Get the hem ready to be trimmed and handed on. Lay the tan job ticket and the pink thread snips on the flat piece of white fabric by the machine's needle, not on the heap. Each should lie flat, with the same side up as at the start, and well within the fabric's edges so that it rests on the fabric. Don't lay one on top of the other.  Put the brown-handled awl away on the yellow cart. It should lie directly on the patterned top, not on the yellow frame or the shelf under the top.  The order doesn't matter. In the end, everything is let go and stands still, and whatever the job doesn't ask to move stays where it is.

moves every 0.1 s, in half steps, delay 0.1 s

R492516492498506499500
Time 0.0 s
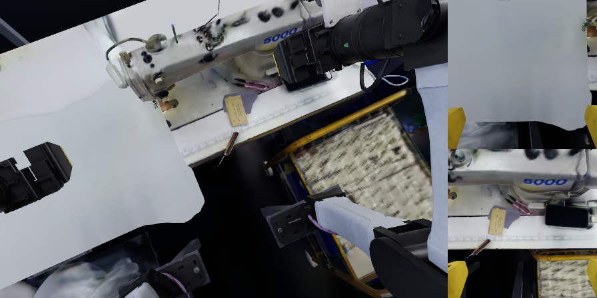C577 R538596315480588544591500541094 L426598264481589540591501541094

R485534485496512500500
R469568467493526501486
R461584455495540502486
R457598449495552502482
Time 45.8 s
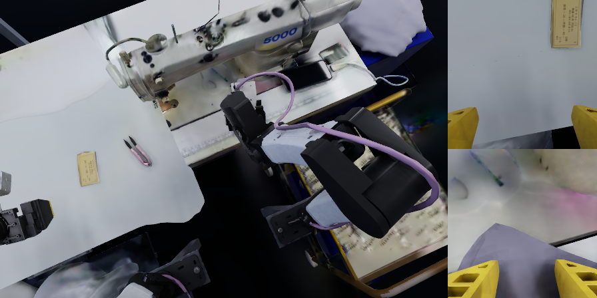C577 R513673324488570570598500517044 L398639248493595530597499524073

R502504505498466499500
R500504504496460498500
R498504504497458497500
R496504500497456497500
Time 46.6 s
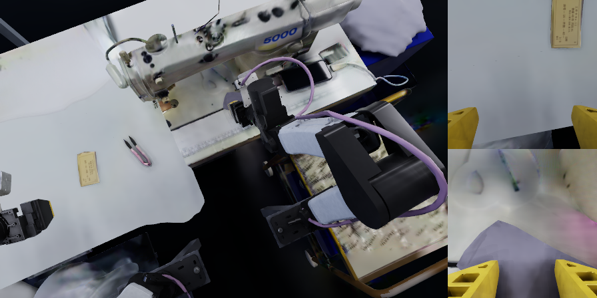C577 R514673327465571562587500549044 L398639248493595530597499524073

R493506497499480497500
R494506498499486497500
R494504498498492499500
R494504498496494498500
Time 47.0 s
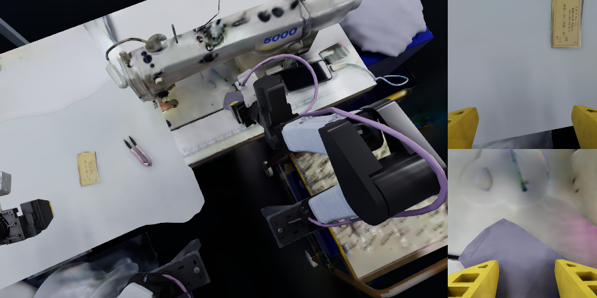C577 R514673327461570559583500556044 L398639248493595530597499524073

R494504498
R497492497
R498480495
R503466493
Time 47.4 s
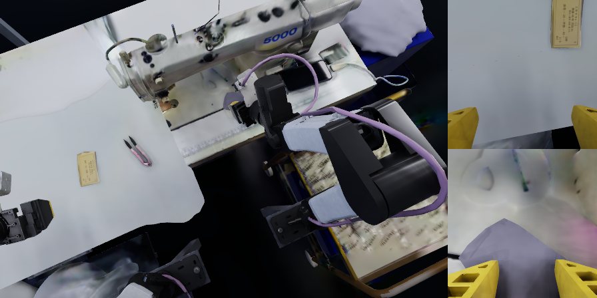C577 R514673327460571558582500557044 L398639248493595530597499524073

R508452492
R531432489
R550408491509500504500
R572380490515500506500
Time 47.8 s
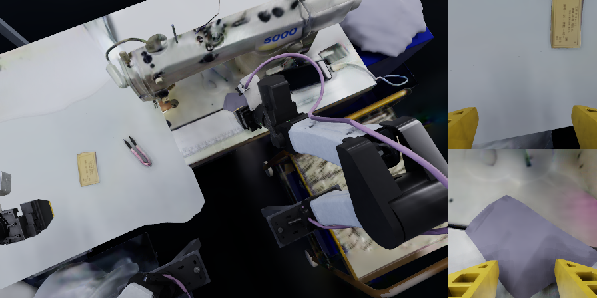C577 R520670321463577552583502556044 L398639248493595530597499524073

R580370481517498507500
R584376471513494506500
R580382467512490503500
R559394475512488503500
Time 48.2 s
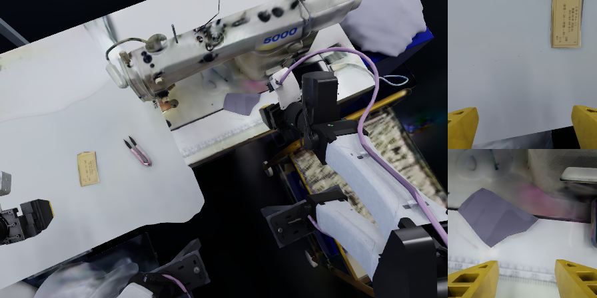C577 R537655315464576554586503552044 L398639248493595530597499524073

R542402483514486502500
R521418492516486503500
R513428501517486501500
R503434512522490501500
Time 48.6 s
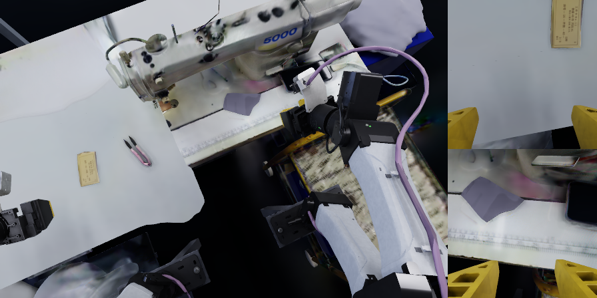C577 R544649310462578550584507554044 L398639248493595530597499524073

R499438523524492500500
R496440529527494499500
R498438534529496499500
R500436539530496500500
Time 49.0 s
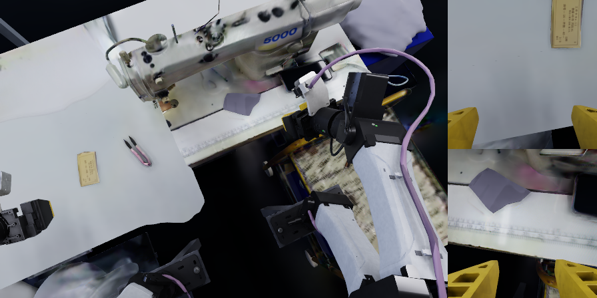C577 R543649308460579547583509556044 L398639248493595530597499524073

R500436539530498500500
R501444538527498499500
R501462529520500498500
R502482516512500498500
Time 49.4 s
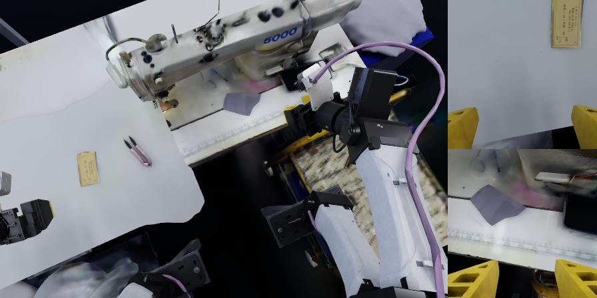C577 R543642312460573555582502557044 L398639248493595530597499524073

R501496507
hold
hold
R501504498
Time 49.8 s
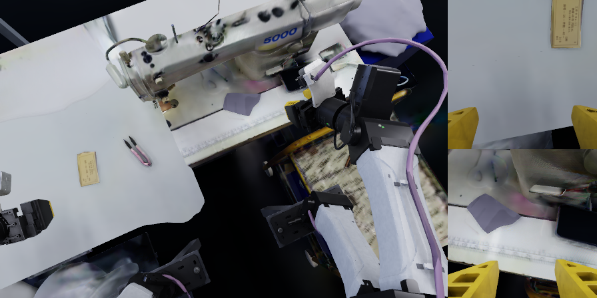C577 R544641313460571558582500557044 L398639248493595530597499524073

R502504496
R500504496
R500504496
R500506496
R502506496
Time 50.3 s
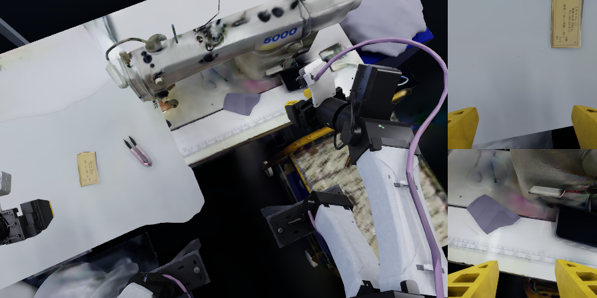C577 R544641313460571558582500557044 L398639248493595530597499524073

R502506496
R501506498
R499506497
R499506497
R502506496
R501506498
R501506498
R501504498
R501504498
R501504498
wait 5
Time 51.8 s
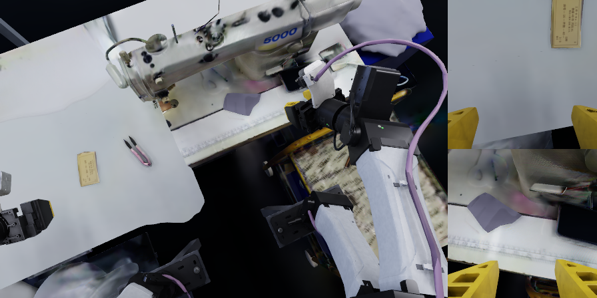C577 R544641313460571557582500557044 L398639248493595530597499524073

hold
hold
hold
hold
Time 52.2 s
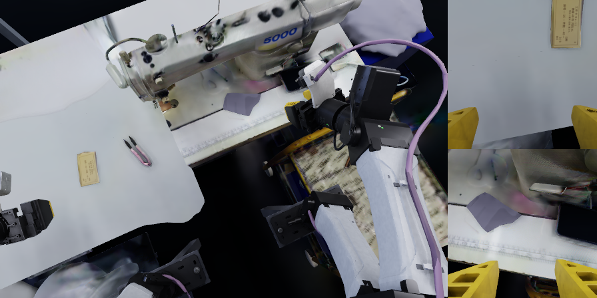C577 R544641313460572557582500557044 L398639248493595530597499524073

done
